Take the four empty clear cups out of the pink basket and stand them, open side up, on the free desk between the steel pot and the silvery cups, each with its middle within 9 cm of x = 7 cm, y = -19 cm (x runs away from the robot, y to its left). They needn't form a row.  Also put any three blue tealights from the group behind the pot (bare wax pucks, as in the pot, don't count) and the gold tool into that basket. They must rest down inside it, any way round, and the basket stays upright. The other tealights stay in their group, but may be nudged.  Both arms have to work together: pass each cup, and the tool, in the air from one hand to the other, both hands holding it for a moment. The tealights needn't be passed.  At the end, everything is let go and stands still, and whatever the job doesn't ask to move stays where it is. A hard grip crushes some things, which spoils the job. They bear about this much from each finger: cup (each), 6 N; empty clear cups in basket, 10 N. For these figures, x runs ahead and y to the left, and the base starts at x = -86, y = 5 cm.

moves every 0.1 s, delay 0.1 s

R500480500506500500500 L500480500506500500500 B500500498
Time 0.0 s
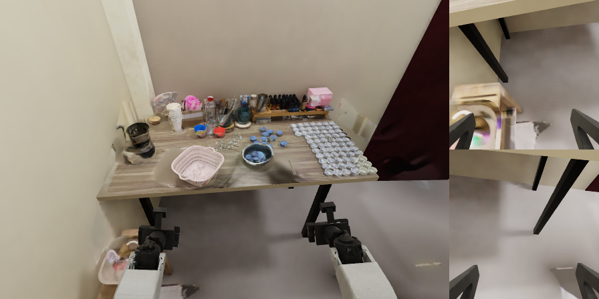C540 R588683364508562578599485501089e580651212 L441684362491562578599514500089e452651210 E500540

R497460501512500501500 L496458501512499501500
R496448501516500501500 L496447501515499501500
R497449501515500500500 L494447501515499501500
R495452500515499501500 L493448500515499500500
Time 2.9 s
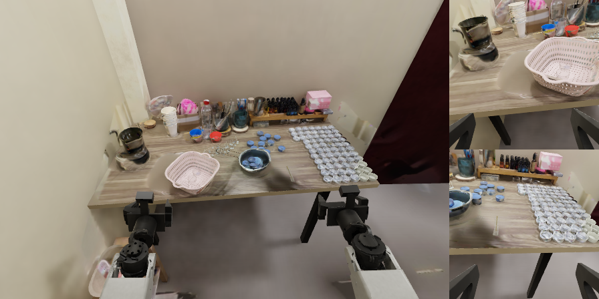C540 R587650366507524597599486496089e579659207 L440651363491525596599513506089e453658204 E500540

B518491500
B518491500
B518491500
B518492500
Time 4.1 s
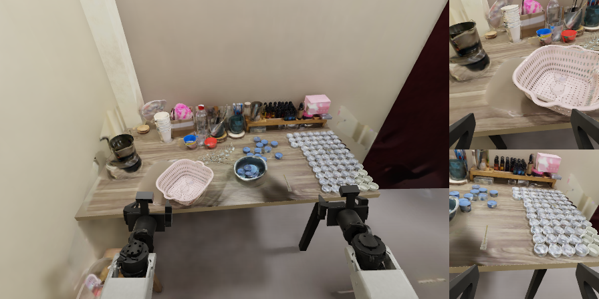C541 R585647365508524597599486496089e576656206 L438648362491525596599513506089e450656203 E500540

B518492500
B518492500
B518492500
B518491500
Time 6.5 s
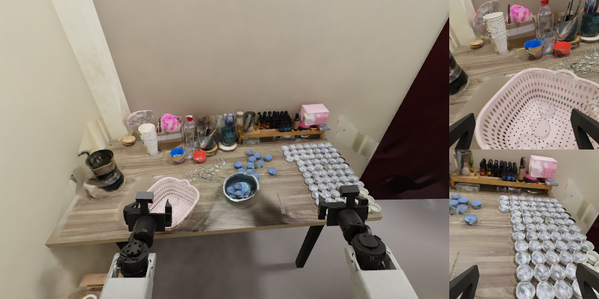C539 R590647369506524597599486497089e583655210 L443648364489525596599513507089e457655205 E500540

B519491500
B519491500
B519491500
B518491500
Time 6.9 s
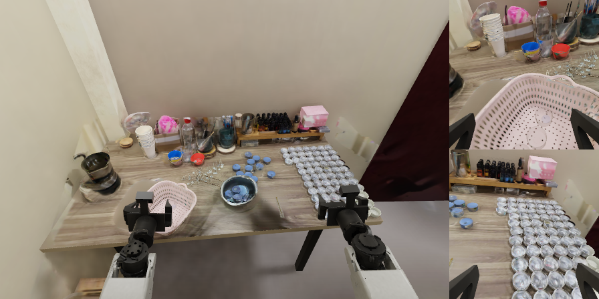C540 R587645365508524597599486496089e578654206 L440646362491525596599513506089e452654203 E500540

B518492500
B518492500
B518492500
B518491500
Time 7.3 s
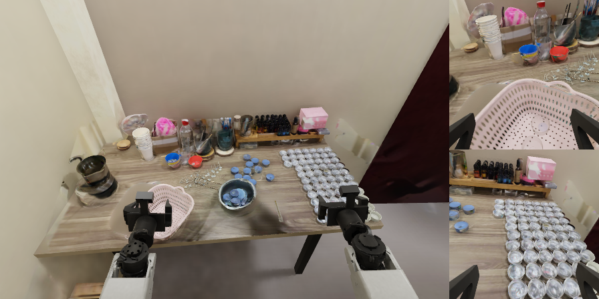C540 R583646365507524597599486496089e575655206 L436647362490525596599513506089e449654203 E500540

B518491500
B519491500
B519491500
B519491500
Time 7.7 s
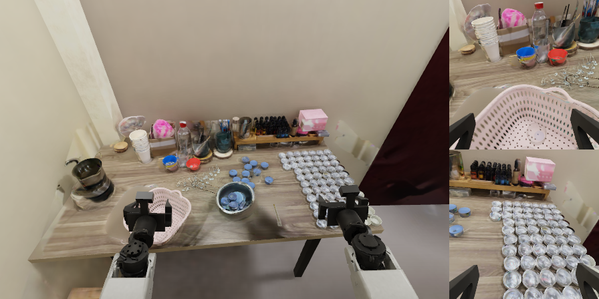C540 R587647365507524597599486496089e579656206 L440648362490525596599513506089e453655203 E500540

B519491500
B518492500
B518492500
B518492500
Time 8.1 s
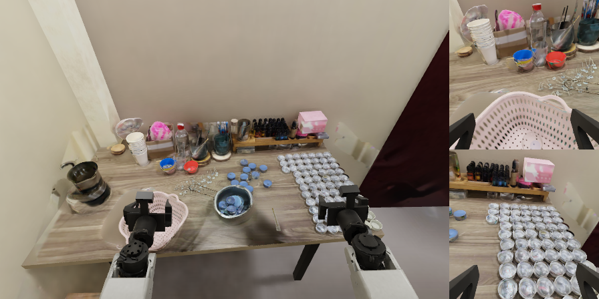C540 R587649367507524597599486496089e579657208 L440650364490525596599513506089e453657205 E500540

B518491500
B518491500
B518491500
B518491500
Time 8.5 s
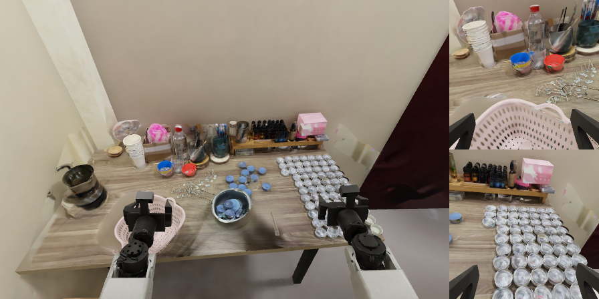C541 R585649365506524597599486497089e579658206 L438650360489525596599513508089e453658201 E500540

B519491500
B519492500
B519492500
B519492500
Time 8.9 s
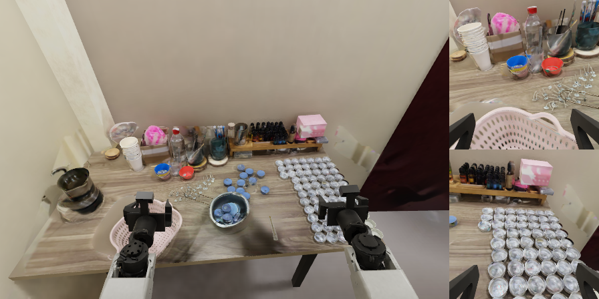C540 R586646367508524597599486495089e576655208 L439648366492525597599513505089e450655206 E500540

B518491500
B518491500
B518491500
B518491500
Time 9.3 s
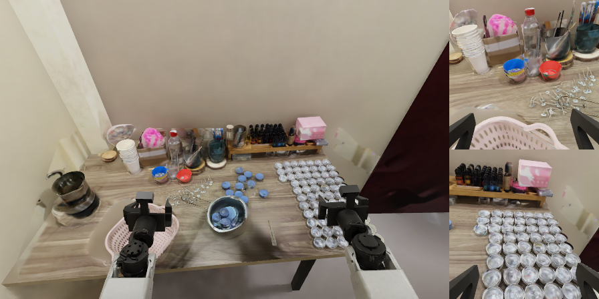C540 R589645366508524597599486496089e580654207 L442647363491525596599513506089e454654204 E500540

B518491500
B518491500
B518491500
B519492500
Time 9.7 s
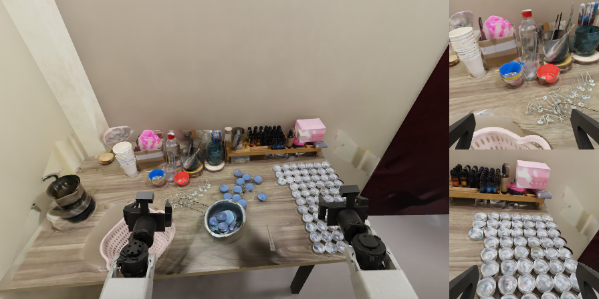C540 R587645368508524597599486496089e578654209 L440646365491525596599513506089e452654206 E500540

B519492500
B519492500
B519491500
B518491500
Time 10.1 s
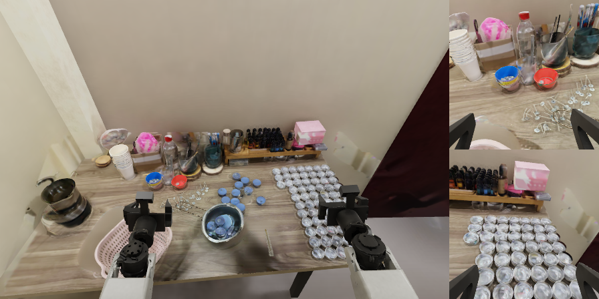C540 R585646363508524597599486495089e575655204 L438648361491525597599513505089e449655202 E500540

B518491500
B518491500
B518491500
B518492500
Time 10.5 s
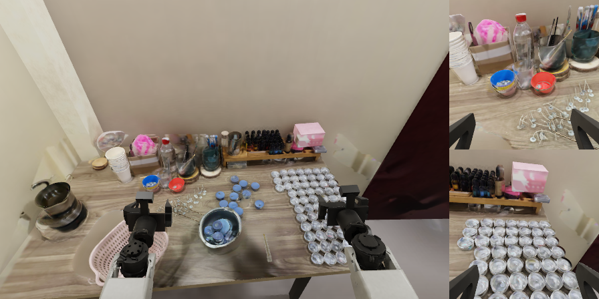C540 R585646365507524597599486496089e577655206 L438647362490525596599513506089e451654203 E500540

B518492500
B518492500
B519491500
B519491500
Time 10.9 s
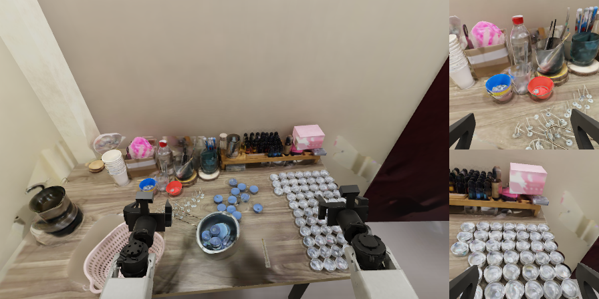C540 R585647368507524597599486496089e577656209 L438648365491525596599513506089e451656206 E500540

B514493500
B509495500
B505497500
hold
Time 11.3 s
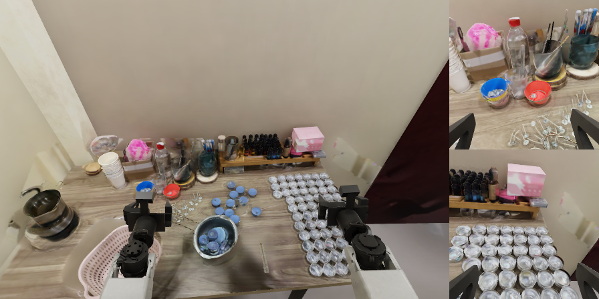C540 R585649362507524597599486496089e578658202 L438650358490525596599513507089e451657199 E500540

hold
hold
hold
R489503491498498500466 L498501492493501499467
R477506481496496501466 L496502484486502497467
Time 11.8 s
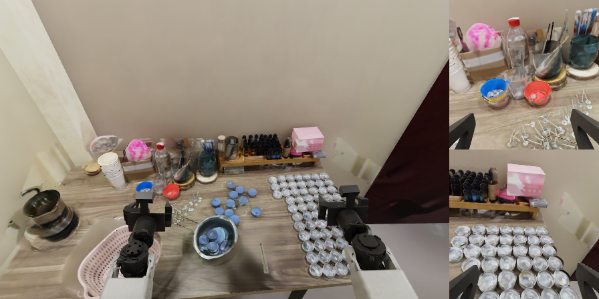C540 R584649361507525597599486497075e577658201 L438652357490530595599512506076e451657199 E500540

R481507484496497501480 L495497488491502498480
R481507484497497501500 L494497488491501499500
R477506481496497501500 L496503483486503498500
R483506485497497501500 L498500488491502498500
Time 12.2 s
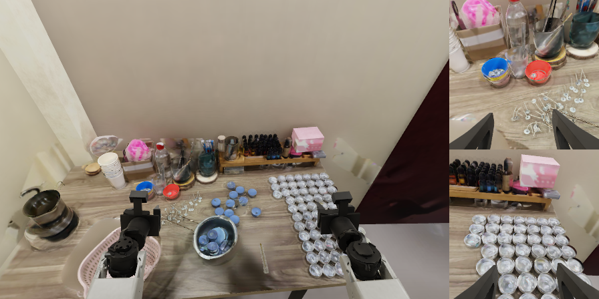C540 R576652354502530595599488502054e576657196 L437653350495547588600509501054e447657198 E500540

R479507483496497502500 L494496488491502499500
R477506481496497502500 L494501483486502498500
R484504487497498501500 L497499488491502499500
R480506484497497501500 L492497486489502501500e383460502
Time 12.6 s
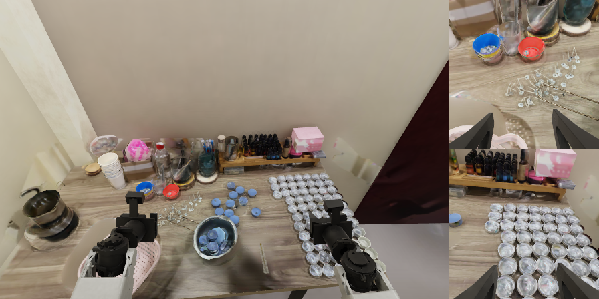C540 R567654347497535594599490507054e575657190 L435652346498557582600505499054e437655198 E500540

R477507480496496501500 L491501480484503499500e367444508
R484505485497497501500 L494503482486503499500e382445509
R480506483496497501500 L491504475480504499500e377434514
R476507481495497501500 L488505469475504498500e372420519
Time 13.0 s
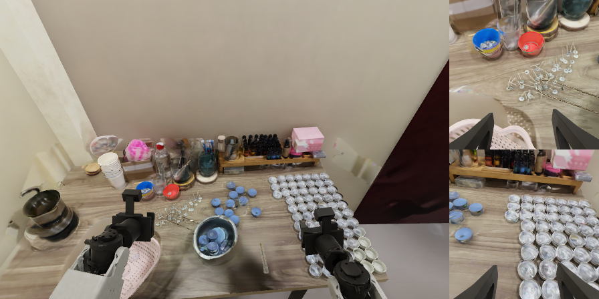C540 R560657342493539592599492511054e573656185 L435651344501562578600503497054e417648199 E500540

R484503487497498501500 L489506471477504499500e385423519
R481506484497497502500 L487506466473505499500e383411524
R478507481496496501500 L485507461469505498500e384400529
R484505485497497501500 L485505465473504499500e396404528
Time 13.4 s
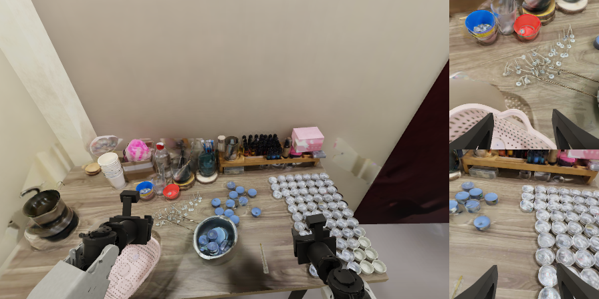C540 R552658335489543589599494516054e572655181 L434653340505571570600499493054e398637202 E500540

R481506484497497501500 L482506462470504499500e405403530
R480508481496497501500 L480508459466504498500e409396533
R484504486497498500500 L481506464471503499500e420402531
R484509486496497501500 L478508465470503500500e431408531
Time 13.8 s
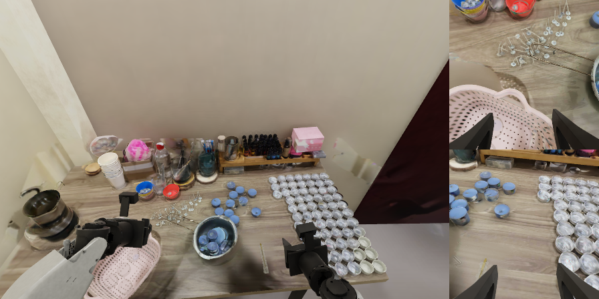C540 R543661329484547586598496521054e571653177 L434654334511581557599494490054e383623206 E500540

R485510488497498501500 L476510466471502501500e440413530
R484510488497498501500 L474511469473502501500e450420528
R488508491498498501500 L476507477479501502500e460431524
R493507494498498500500 L476507483483500502500e470444521
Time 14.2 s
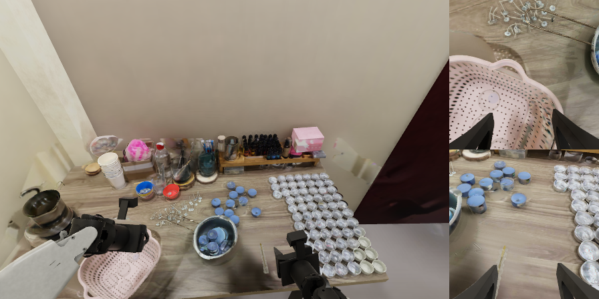C540 R538664325480550584597498524054e570653174 L433658326514591538599490488054e370607213 E500540

R495507495 L478506489487499503500e480458518
R493508495498499500500 L482504497492499503500e488472514
R493507495 L489501503497499502500
R494508496498499501500 L495502502498500501500
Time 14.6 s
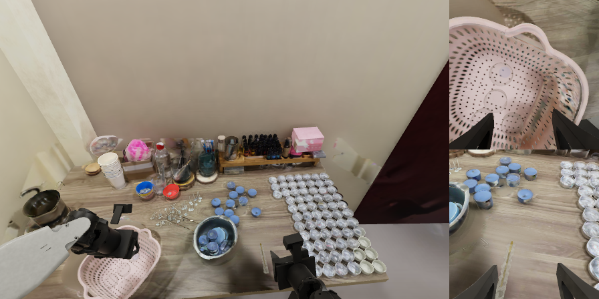C540 R536665323480551583597498525054e570652173 L426661323511596525599491490054e364595218 E500540

R495507496 L498505498497500500500e496489508
R495507496499499500500 L498507497496500500500e495486510
R493506495499498500500 L495502501497500501500
R496505497 L492494508
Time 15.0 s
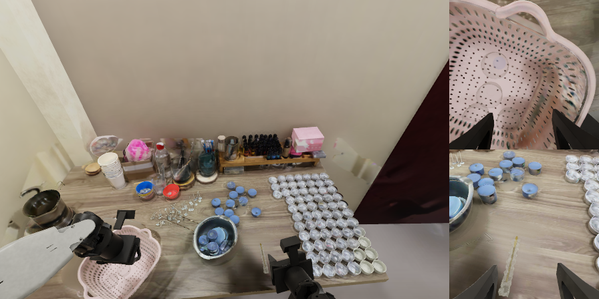C540 R534668322479553582597499526054e570652172 L427665320511598519599491490054e363593220 E500540

R499502499 L496496505e497491505
R499501500 Le497492504
R500501499 L499498501
L499494506
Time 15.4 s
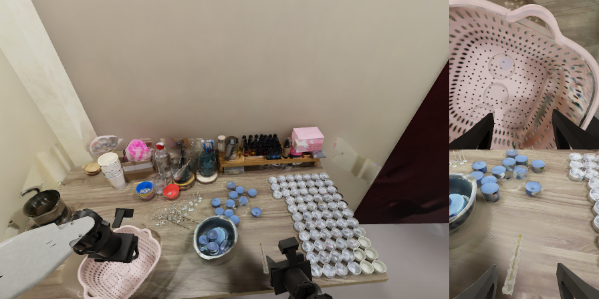C540 R534668322478553582597499526054e570652172 L426665321510598519599492490054e363591221 E500540

L500498502
hold
hold
hold
hold
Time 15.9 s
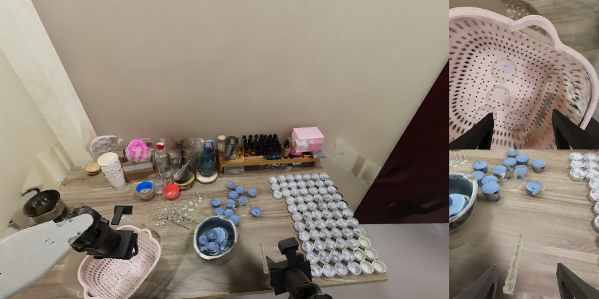C540 R534668322478553582596499526054e570652172 L426664321510598519599492490054e363590222 E500540

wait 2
L495508509496500500500
L490516518493500500500
L491510519495499501500
L492511521496499500500e502490528
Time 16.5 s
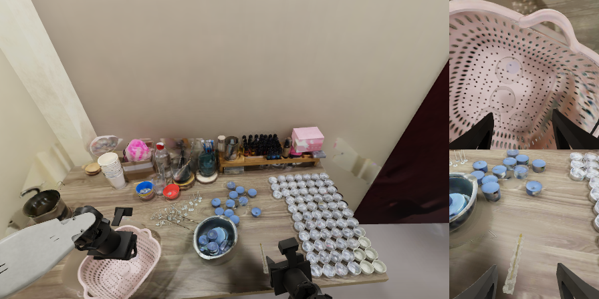C540 R534668322478553582596499526054e570652172 L423668323509599514599492491054e363590225 E500540

L492513522496500500500e503488530
L490516521495500500500e503489530
L491513518496499501500e503489526
L493512515e502491522
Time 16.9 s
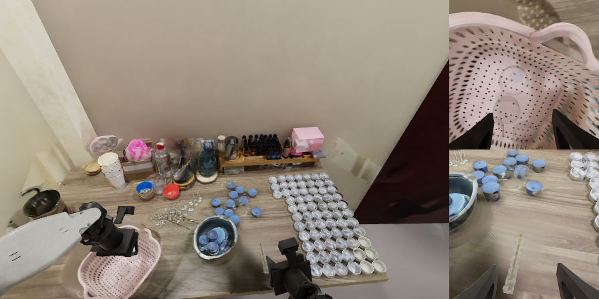C540 R534668322478553582596499526054e570652172 L422672326509599510599492491054e363588231 E500540

L495511513e502493517
L496510511e502495513
L498506509
L500503506
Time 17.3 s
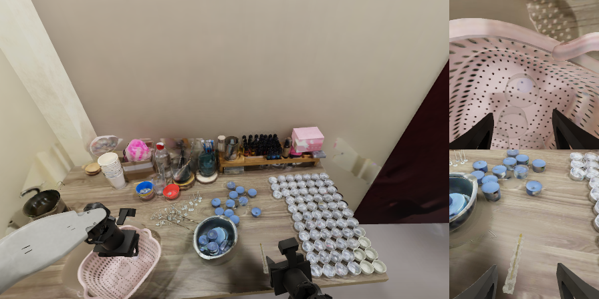C540 R534668322478553582596499526054e570652172 L420677327508599508599492491054e364586235 E500540

L501505503
L501508501
L501507500e500495505
L502504499e499494505
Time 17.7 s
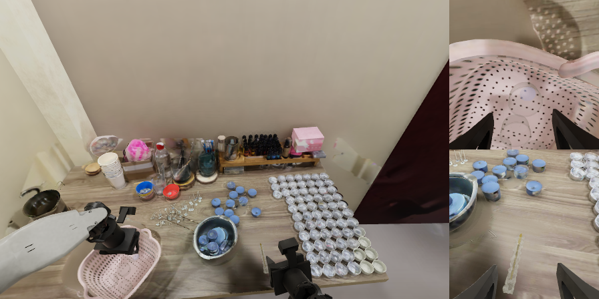C540 R534668322478553582596499526054e570652172 L420680328509599509599492492054e364586236 E500540

L501499502
L501492509
L500495505
hold
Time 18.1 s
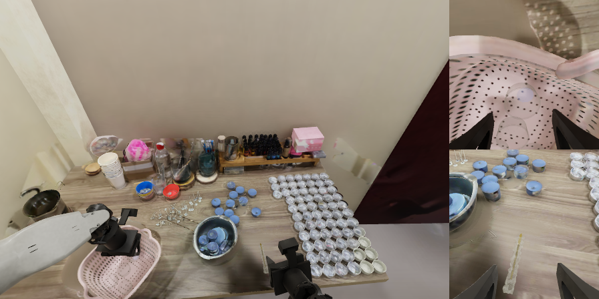C540 R534668322478553582596499526054e570652172 L421679329509599509599492491054e364586237 E500540

hold
L501504500
L501506501
L500508501
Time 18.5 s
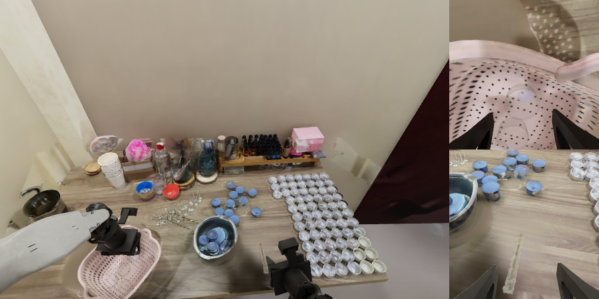C540 R534668322478553582596499526054e570652172 L420679329509599509599492492054e364586237 E500540

L502510500
L503510499
L503507499e500495506
L502506500e500493507
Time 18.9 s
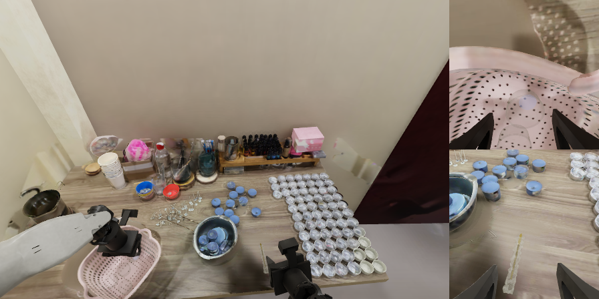C540 R534668322478553582596499526054e570652172 L421684328509599508599492491054e365586238 E500540

L500503504
L500498511
L501502508
L503504502
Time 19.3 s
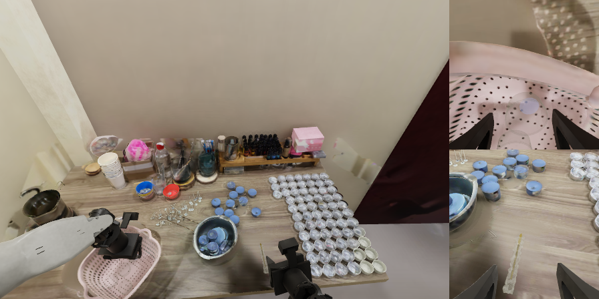C540 R534668322478553582596499526054e570652172 L420685329509599509599492492054e365585240 E500540

L502503500
hold
hold
hold
L501501500500501500483
